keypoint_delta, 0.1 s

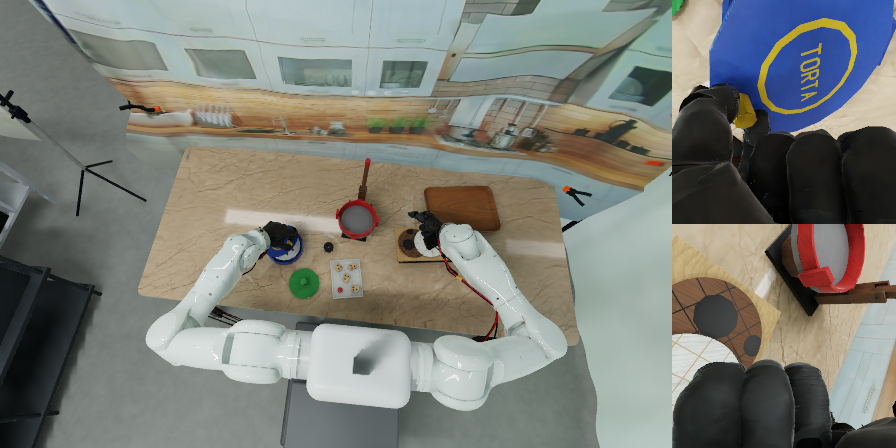R 285 1140 504, -88 31 36, -44 -82 -36, 73, tips -55 -95 187, -38 -195 207, -24 -119 108, -11 -113 98, 0 -120 88. L -152 1230 460, 40 88 -25, 12 22 97, 13, tips -34 141 198, -28 155 190, -32 128 106, -16 126 95, -5 130 83. Camera 1332, 1 92 40, 100 -1 0

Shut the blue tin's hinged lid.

R499506481511497523509476536t497502499i496495499 L527512482470510504474518529t499500500i500501500
